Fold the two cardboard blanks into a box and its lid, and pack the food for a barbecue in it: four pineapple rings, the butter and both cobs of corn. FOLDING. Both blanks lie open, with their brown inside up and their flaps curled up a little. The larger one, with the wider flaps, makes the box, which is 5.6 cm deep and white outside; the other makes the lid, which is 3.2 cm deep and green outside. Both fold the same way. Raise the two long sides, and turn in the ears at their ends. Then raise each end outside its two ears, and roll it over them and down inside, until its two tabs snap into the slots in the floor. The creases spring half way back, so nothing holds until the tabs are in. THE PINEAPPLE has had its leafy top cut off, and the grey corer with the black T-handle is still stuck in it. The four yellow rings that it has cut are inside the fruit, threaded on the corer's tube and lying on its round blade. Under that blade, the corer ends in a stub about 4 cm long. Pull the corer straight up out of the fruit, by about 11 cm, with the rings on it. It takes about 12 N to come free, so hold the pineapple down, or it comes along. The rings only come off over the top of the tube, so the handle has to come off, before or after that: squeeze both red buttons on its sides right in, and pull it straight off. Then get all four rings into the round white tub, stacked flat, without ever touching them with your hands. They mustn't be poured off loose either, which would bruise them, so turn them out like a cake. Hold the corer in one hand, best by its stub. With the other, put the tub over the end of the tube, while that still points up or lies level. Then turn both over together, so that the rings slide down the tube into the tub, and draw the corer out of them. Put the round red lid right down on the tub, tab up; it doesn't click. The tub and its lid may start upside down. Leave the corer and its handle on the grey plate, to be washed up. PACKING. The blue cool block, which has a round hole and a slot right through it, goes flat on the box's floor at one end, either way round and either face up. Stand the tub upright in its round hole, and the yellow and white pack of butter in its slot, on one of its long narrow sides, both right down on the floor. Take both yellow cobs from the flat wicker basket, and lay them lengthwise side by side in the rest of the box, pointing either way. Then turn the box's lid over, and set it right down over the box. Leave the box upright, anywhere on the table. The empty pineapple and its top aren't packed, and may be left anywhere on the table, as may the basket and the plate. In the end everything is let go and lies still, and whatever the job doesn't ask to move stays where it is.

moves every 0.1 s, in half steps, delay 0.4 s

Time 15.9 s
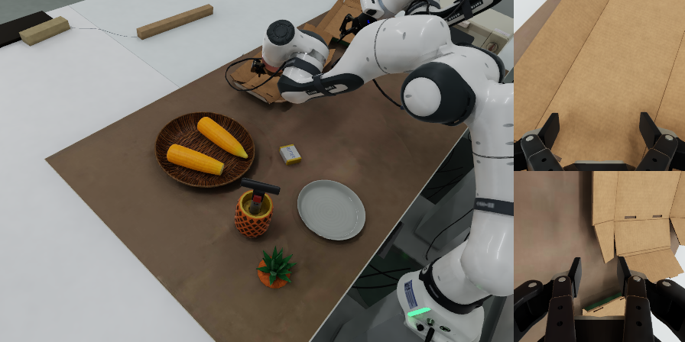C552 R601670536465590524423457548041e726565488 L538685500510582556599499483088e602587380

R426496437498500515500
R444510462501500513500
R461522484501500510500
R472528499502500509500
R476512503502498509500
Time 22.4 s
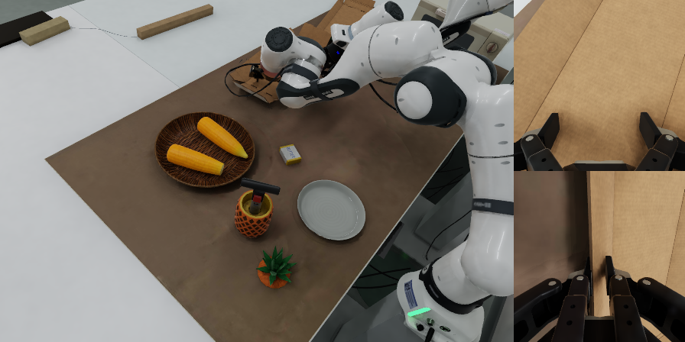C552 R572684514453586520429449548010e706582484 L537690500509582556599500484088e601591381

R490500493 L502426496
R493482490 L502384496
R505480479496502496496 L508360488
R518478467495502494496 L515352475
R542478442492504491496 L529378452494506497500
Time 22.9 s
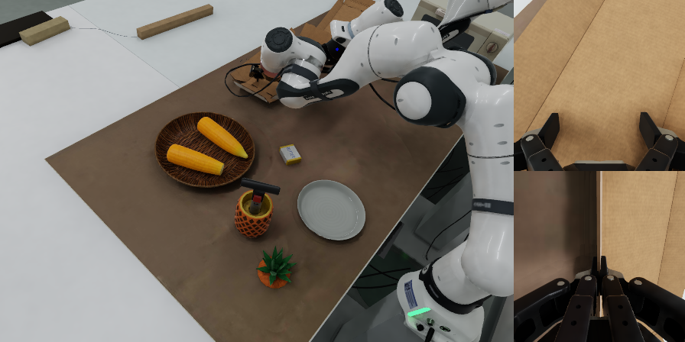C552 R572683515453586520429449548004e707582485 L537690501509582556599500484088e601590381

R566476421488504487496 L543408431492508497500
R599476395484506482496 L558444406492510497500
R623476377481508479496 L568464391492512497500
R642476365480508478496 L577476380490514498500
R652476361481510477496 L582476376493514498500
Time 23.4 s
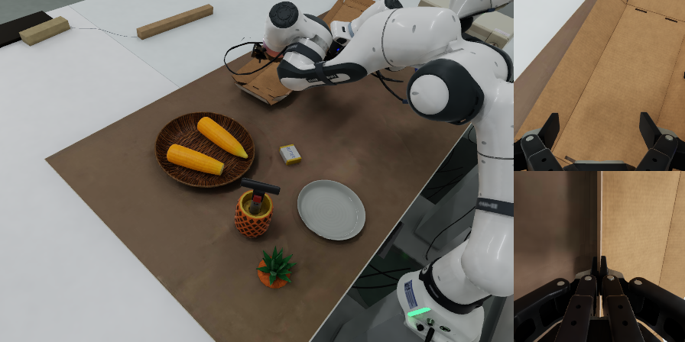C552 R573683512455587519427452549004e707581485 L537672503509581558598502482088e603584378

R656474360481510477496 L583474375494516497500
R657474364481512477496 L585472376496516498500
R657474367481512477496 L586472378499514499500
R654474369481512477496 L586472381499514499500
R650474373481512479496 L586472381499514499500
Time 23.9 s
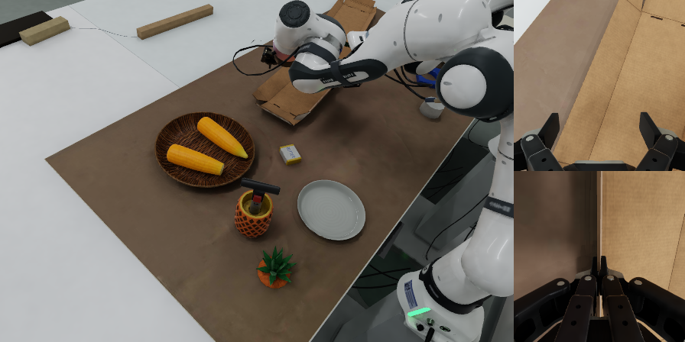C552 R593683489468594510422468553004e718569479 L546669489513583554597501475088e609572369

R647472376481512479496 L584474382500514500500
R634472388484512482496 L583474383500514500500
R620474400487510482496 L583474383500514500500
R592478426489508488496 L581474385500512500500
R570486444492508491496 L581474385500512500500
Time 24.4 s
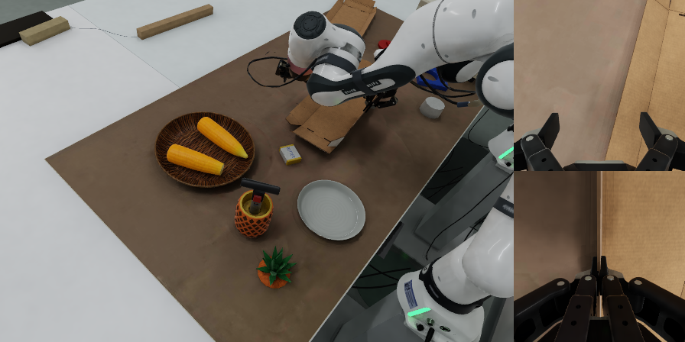C552 R616682466483599500420486558004e730559472 L556669474517585550594501466088e614562360

R543500466495506494496 L581474385501512499500
R524512478496506498496 L583474386501514499500
R510508488497506500496 L583476386501514499500
R505504487497506500496 L584476388500514497500
R503514489497506500496 L586476386500514497500
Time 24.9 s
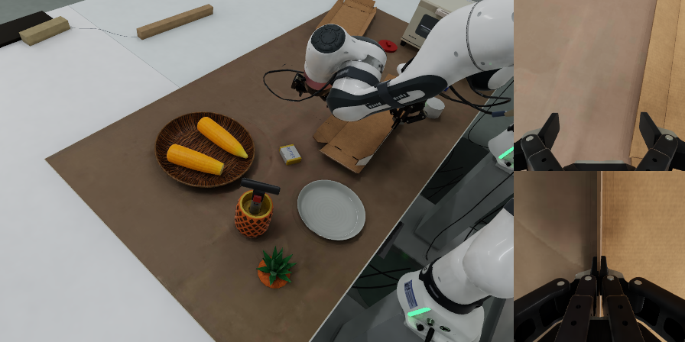C552 R637681448495600492421501561004e741553466 L569670455521587546590501457088e622555348

R503524489497506500496 L586476386500514497500
R503534489497506500496 L586476386499516499500
R503544489497506500496 L584478385500516500500
R503544489497506500496 L584480385499516501500
R503544489497506500496 L583482383499516501500
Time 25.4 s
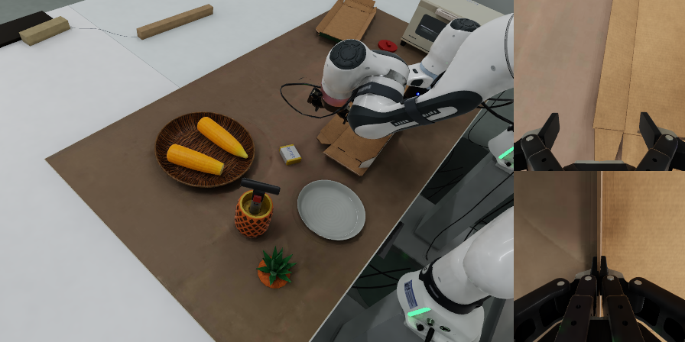C552 R639682447496600492421502561004e741553466 L580670439524587543587501450088e630550336

R503544489497506500496 L581482385497516500500
R503544489497506500496 L580484386497516500500
R503544489497506500496 L566496404499512501500
R503544489497506500496 L556508422500510500500
R503544489497506500496 L541522444500506500500
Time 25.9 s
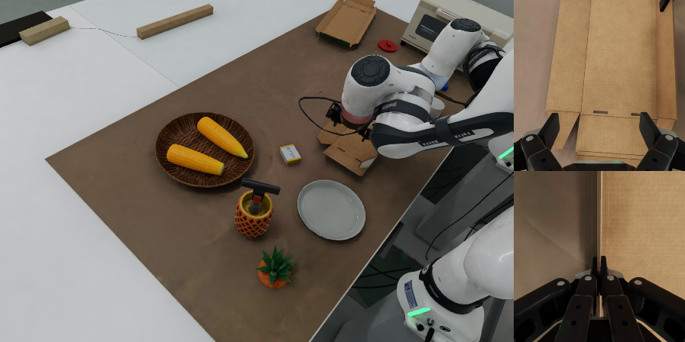C552 R639682447496600492421501561004e741553466 L591669423527588539582500443088e639548323

R503544489497506500496 L529534460
R503544489497506500496 L518524475
R503544489497506500496 L515512486
R503544489497506500496 L513502493
R503544489497506500496 L513498496
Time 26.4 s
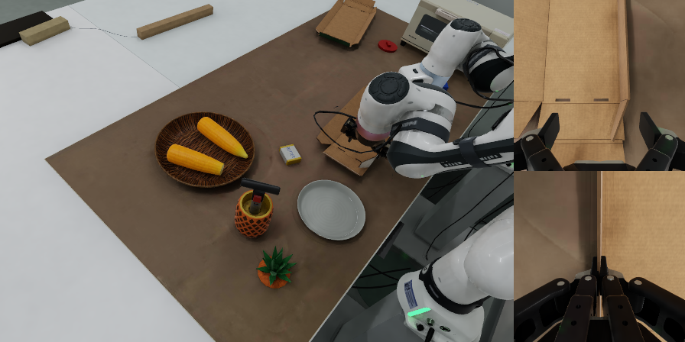C552 R639682447496600492421501561004e741553466 L600672411529589536578500438088e646548313

R503544489497506500496 L513496496
R503544489497506500496 L513496496
R503544489497506500496 L510496496
R503544489497506500496 L509494498
R503544489497506500496 L507494499
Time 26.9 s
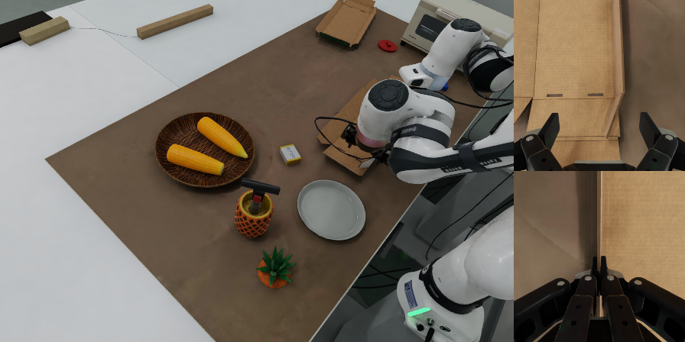C552 R639682447495600492421501561004e741553466 L600675409529589535578499437088e646548313

R503544489497506500496 L504494499
R503544489497506500496 L501496499
R503544489497506500496
R503544489497506500496
R503544489497506500496
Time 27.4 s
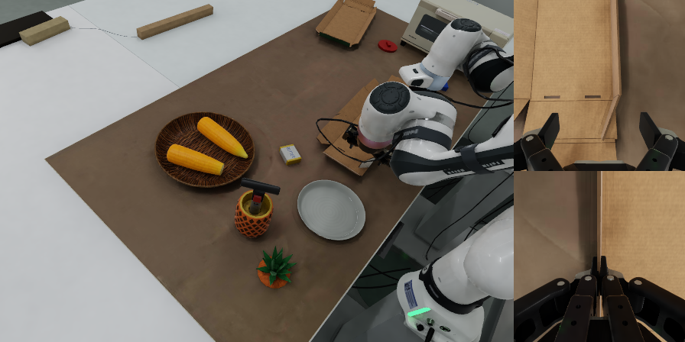C552 R639682447495600492421501561004e741553466 L601675409530589536578499437088e647548313

R503544489497506500496
R503544489497506500496
R503544489497506500496
R503544489497506500496
R503544489497506500496
R503544489497506500496 L497524503496500501500
R503544489497506500496 L494546505493498504500
R503544489497506500496 L490554512491498505500
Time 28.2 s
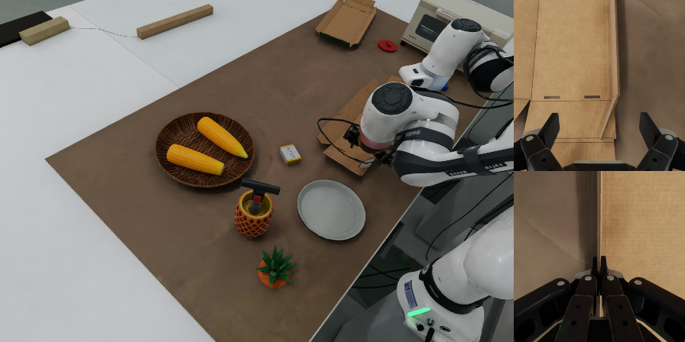C552 R639682447495600492421501561004e742553466 L602674409529588537578500437088e647549311

R503544489497506500496 L486554518491498505500
R503544489497506500496 L476538533494500503500
R503544489497506500496 L465522548
R503544489497506500496 L456510559
R503544489497506500496 L453506562
R503544489497506500496 L468480543500506497500
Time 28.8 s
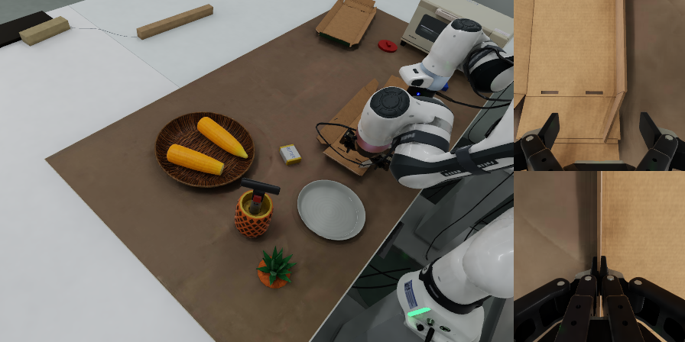C552 R639682447495600492421501561004e742553466 L600680409526590534579500439088e644548317

R505544487497506500496 L479456522502510496500
R505544487497506500496 L480438502505516493500
R505544487497506500496 L474428483505518493500
R505544487497506500496 L450438467506524492500
R505544487496506498496 L430454456507528490500
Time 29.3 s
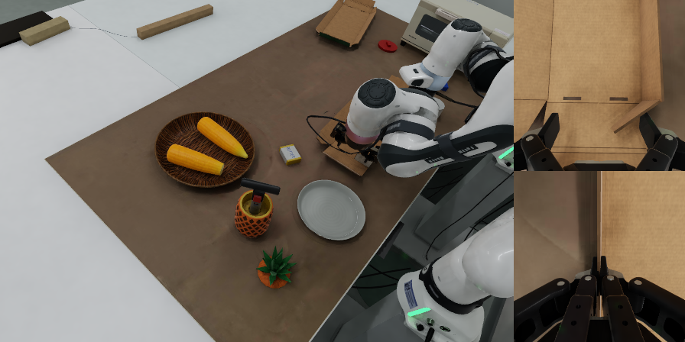C552 R639682447495600492421501561004e742553466 L595681416526591534579501439088e638548324

R505544487496506498496 L406470448508534488500
R505544487496506498496 L388482443508540488500
R505544487496506498496 L393506451505540487500
R505544487496506498496 L405528462502538490500
R505544487496506498496 L433562480496534493500
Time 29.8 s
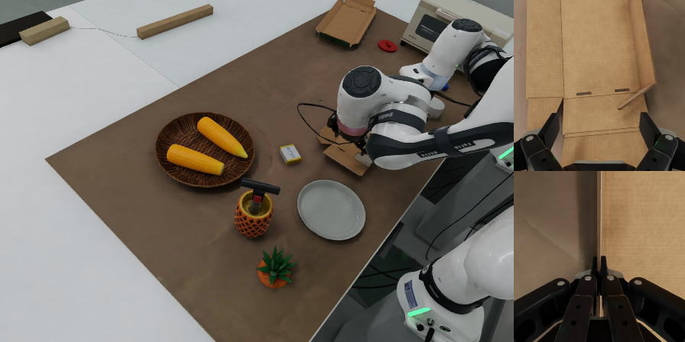C552 R639682447495600492421501561004e742553466 L590672415532588535573501431088e639548321

R505544487496506498496 L454584491493532495500
R505544487496506498496 L476592503493530495500
R505544487496506498496 L488590511494526497500
R505544487496506498496 L507568531496520498500
R505544487496506498496 L522548550497514500500
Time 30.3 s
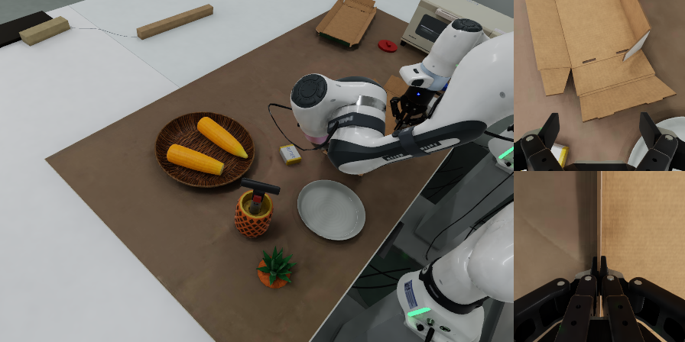C552 R639682447495600492421501561004e742553466 L574671407543584534558503419088e628549328

R505544487496506498496 L534522567500508500500
R505544487496506498496 L541502574
R505544487496506498496 L538488563
R505544487496506498496 L533478548
R505544487496506498496 L533468530
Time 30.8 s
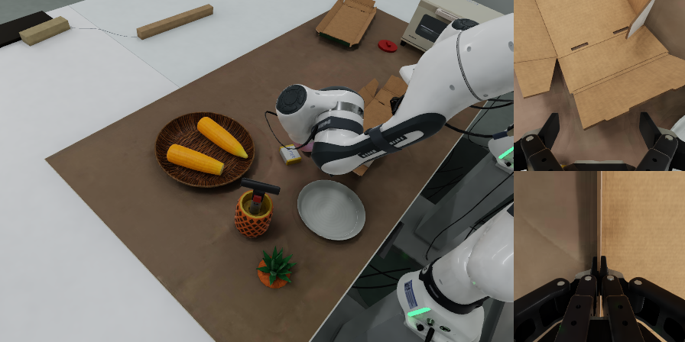C552 R639682447495600492421501561004e742553466 L574687410548584525546500411088e619553341

R505544487496506498496 L537458517
R505544487496506498496 L512472516499502499500
R505544487496506498496 L489488515497510500500
R505544487496506498496 L463508515496516498500
R505544487496506498496 L441520519494522500500
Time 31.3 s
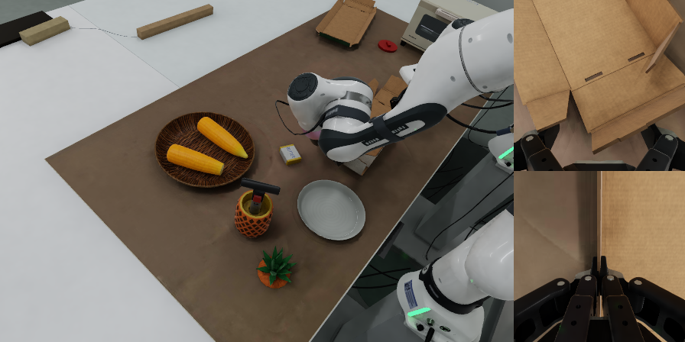C552 R639682447495600492421501561004e742553466 L581685419548585524544501410088e620553343

R505544487496506498496 L440528523493526498500
R505544487496506498496 L444530522492526497500
R505544487496506498496 L466526528489532497500
R505544487496506498496 L487520536489536497500
R505544487496506498496 L502514541487536498500
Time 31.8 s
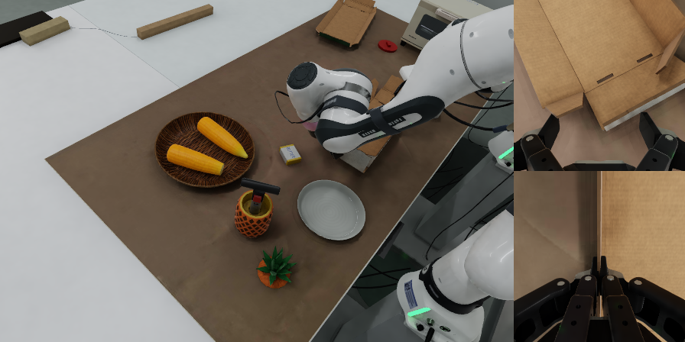C552 R639682447495600492421501561004e742553466 L578684423547586522539502408088e619554345

R505544487496506498496 L512512543487536498500
R505544487496506498496 L507508529490526498500
R505544487496506498496 L501506516492516497500
R505544487496506498496 L497504503493510495500
R505544487496506498496 L495502494493506495500
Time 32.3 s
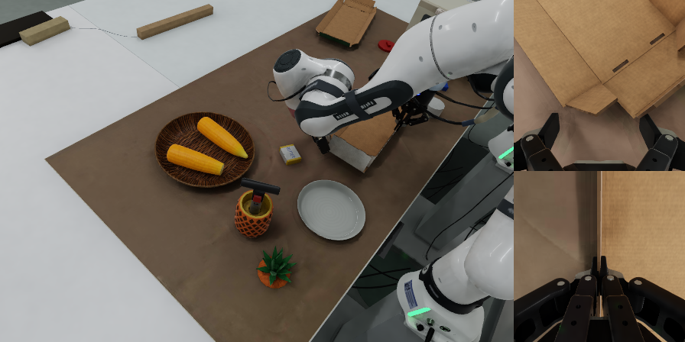C552 R639682447495600492421501561004e742553466 L575687429549587510523499403088e613560354

R505544487496506498496 L493500490494506497500
R505544487496506498496 L493500490494506497500
R505544487496506498496 L493500493494504497500
R505544487496506498496 L493500495
R505544487496506498496 L496502498
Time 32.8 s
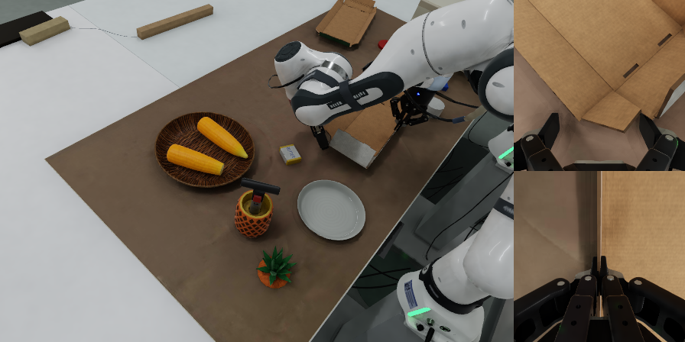C552 R639682447495600492421501561004e742553466 L576688433549587505515497401088e612562358

R505544487496506498496
R505544487496506498496
R505544487496506498496
R505544487496506498496
R505544487496506498496
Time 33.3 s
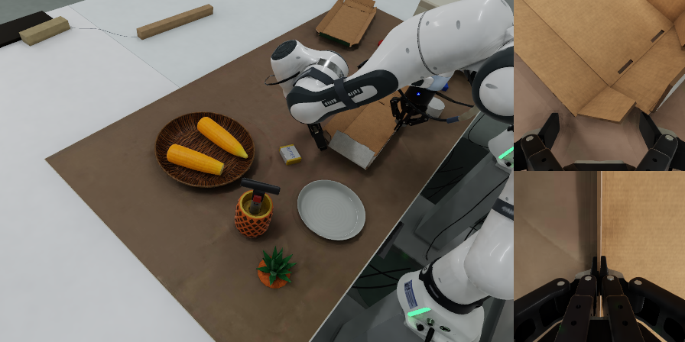C552 R639682447495600492421501561004e742553466 L575688432551586502513495401088e610563358

R505544487496506498496
R505544487496506498496
R505544487496506498496
R505544487496506498496
R505544487496506498496
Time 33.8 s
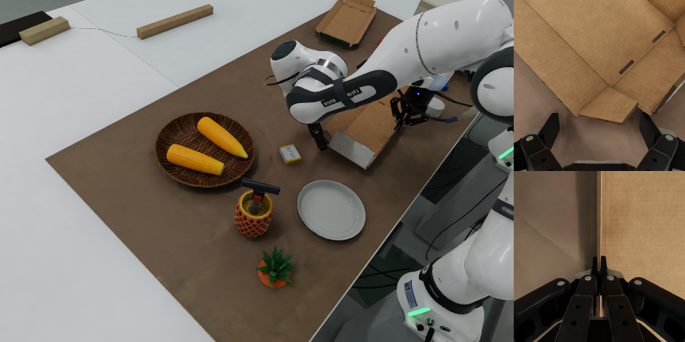C552 R639682447495600492421501561004e742553466 L575688432551586502513494401088e610563358

R505544487496506498496
R505544487496506498496
R505544487496506498496
R505544487496506498496
R505544487496506498496
R505544487496506498496
R505544487496506498496 L516494485
R505544487496506498496 L532490473
R505544487496506498496 L547484462500494503500
R505544487496506498496 L556478457500490503500
R505544487496506498496 L560478459497480508500
R503544489496506498496 L571480456493474510500
R503542489496506498496 L574490462493464507500
R503542489496506498496 L578498467493458504500
R503542489496506498496 L573506473492452500500
R503542489496506498496 L569508483489448497500
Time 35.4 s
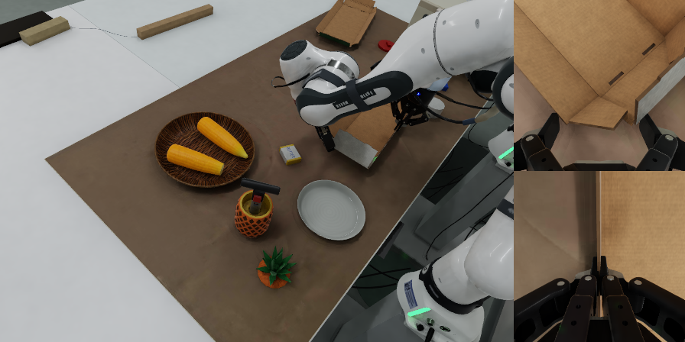C552 R639682447495600492421501561004e742553466 L579685428549587504519493402088e615559353

R503542489496506498496 L557504494485452498500
R503542489496506498496 L550500501480456499500
R503542489496506498496 L539492505469470499500
R503542489496506498496 L529486506459486500500
R503542489496506498496 L529486514453494505500
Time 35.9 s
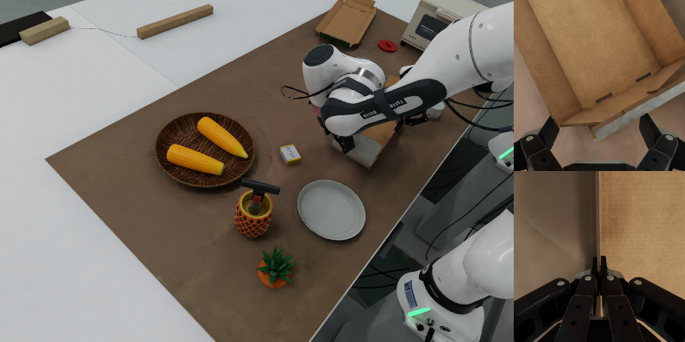C552 R639682447495600492421501561004e742553466 L586682424544589509542489410088e622553345

R503542489496506498496 L529488528450498511500
R503542489496506498496 L532502541458490517500
R503542489496506498496 L536512548464482522500
R503542489496506498496 L532518541475470523500
R503542489496506498496 L523518531483462523500
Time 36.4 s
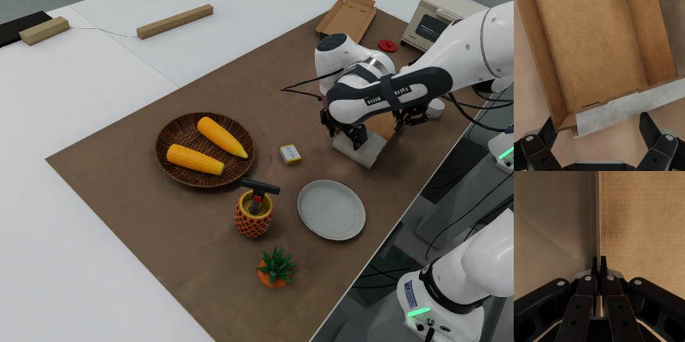C552 R639682447495600492421501561004e742553466 L591680423540592496558472424088e625553345

R503542489496506498496 L512516522492456521500
R503542489496506498496 L501516513498452518500
R503542489496506498496 L497516506502450517500
R503542489496506498496 L493512498505448517500
R503542489496506498496 L493510495506446516500
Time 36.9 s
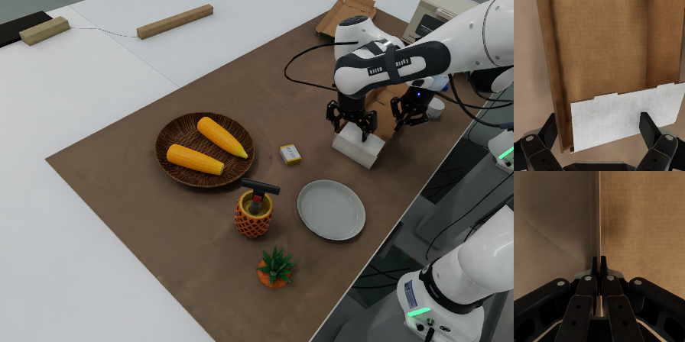C552 R639682447495600492421501561004e742553466 L595679428529594483573467441088e626554349

R503542489496506498496 L493510493506446516500
R503542489496506498496 L493512490506446516500
R503542489496506498496 L493512490506446516500
R503542489496506498496 L495514488505446514500
R503542489496506498496 L496512484505446514500
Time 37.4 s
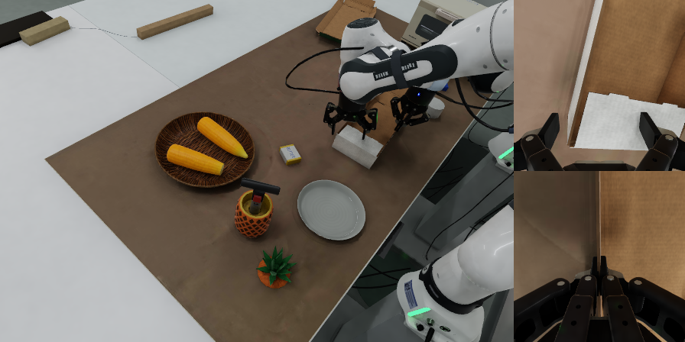C552 R639682447495600492421501561004e742553466 L593680429522597490591475468088e628553346

R503542489496506498496 L499512482504446516500
R503542489496506498496 L501510480502448517500
R503542489496506498496 L504508478501448516500
R503542489496506498496 L507506478501448516500
R503542489496506498496 L510508475501446513500
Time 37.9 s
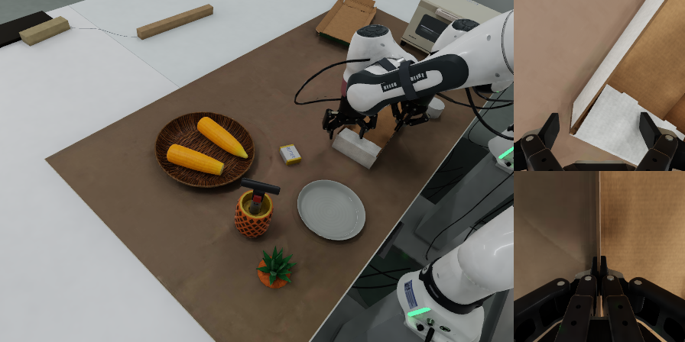C552 R639682447495600492421501561004e742553466 L591681428515599498599485501088e630551341

R503542489496506498496 L512508475500446511500
R503542489496506498496 L515510472500446511500
R503542489496506498496 L517510474500448511500
R503542489496506498496 L518514472500448508500
R503542489496506498496 L520516471500446506500
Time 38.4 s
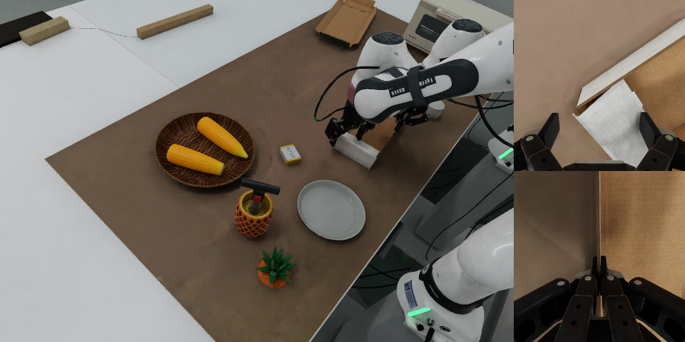C552 R639682447495600492421501561004e742553466 L590682424506600500594494534088e633550337

R503542489496506498496 L518520470501446504500
R503542489496506498496 L514522468503446503500
R503542489496506498496 L512518475503462500500
R503542489496506498496 L508512482503478500500
R503542489496506498496 L505506487503490500500
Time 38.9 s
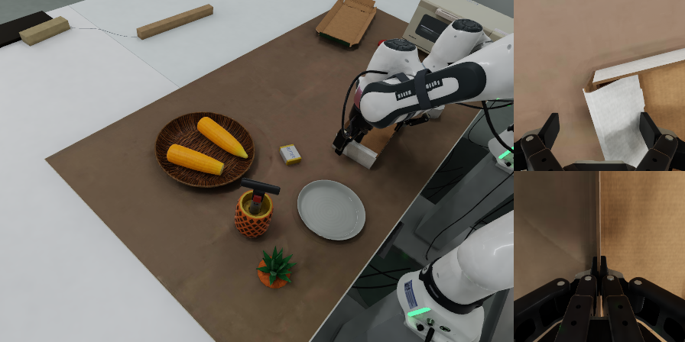C552 R639682447495600492421501561004e742553466 L592684420501600499576500565088e635549334

R503542489496506498496 L503504492
R503542489496506498496 L505504493
R503542489496506498496 L503504494
R503542489496506498496 L503504494
R503542489496506498496 L503504494
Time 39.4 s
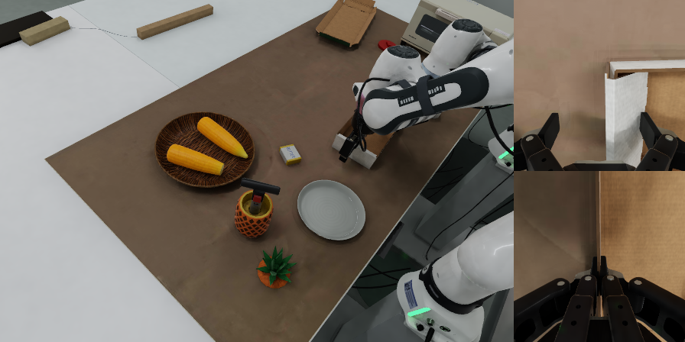C552 R639682447495600492421501561004e742553466 L593686417500600499563501578088e635549333

R503542489496506498496 L503502497
R503542489496506498496
R503542489496506498496
R503542489496506498496
R503542489496506498496
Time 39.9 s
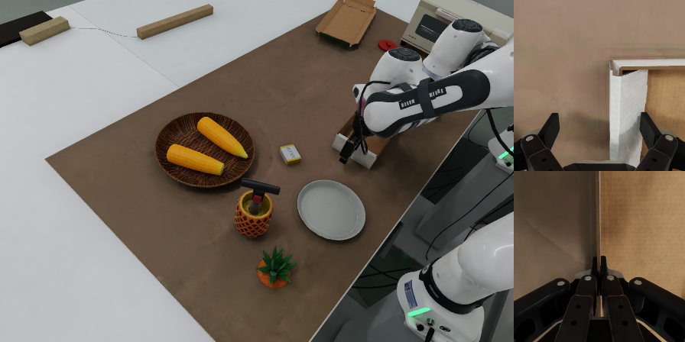C552 R639682447495600492421501561004e742553466 L593686416500600500562500578088e636549332

R503542489496506498496 L505500506500500500474
R503542489496506498496 L507500510500500500474
R503542489496506498496 L511498515500500500460
R503542489496506498496 L511498517500500500460
R503534492496506498496 L509498519497500503460
R502524493496506498496 L508498520494498505460
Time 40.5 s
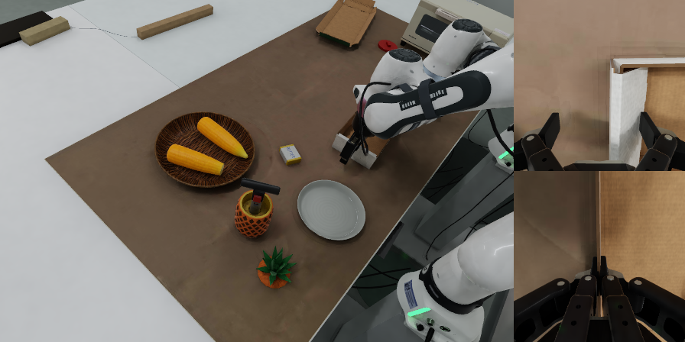C552 R639682447495600492421501561004e742553466 L594686416500600500562500579079e636549332

R500516497496506498496 L504498516490498507464
R500506500496506498496 L495502510487500509479
R500508500496506498526 L491502508487500507488
R500508500497506497526 L493502510488500505491
R500508500497506497526 L493506510491500502491
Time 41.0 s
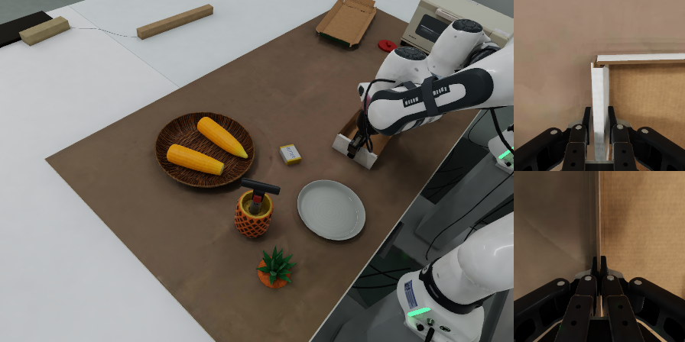C552 R639682447494600492421500561004e742553466 L597686418500600500562500578021e636549332

R496500498497506500515 L493514510493500504491
R490468498499506501500 L493520510493500504491
R489440500497506503500 L493524510493500504491
R490406498 L494526511494502503491
R493382498 L494532511494502503491
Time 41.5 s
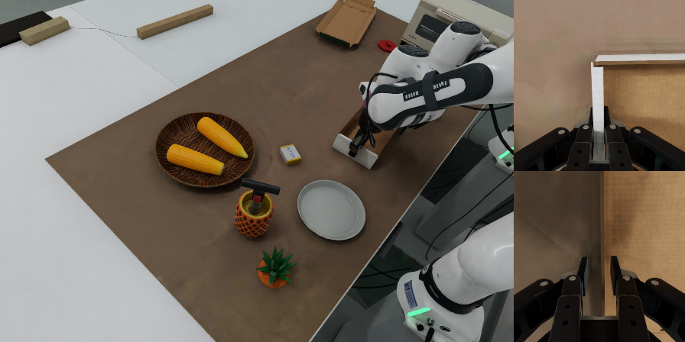C552 R640684447496600492421502561026e741553466 L597685418497600498562504579010e637549333

R497386503 L494532511494502503491
R502402509497500506500 L494532511494502503491
R512438522491500508509 L494532511494502503491
R520466536488500511509 L494532511494502503491
R535492565484500515522 L494532511494502503491
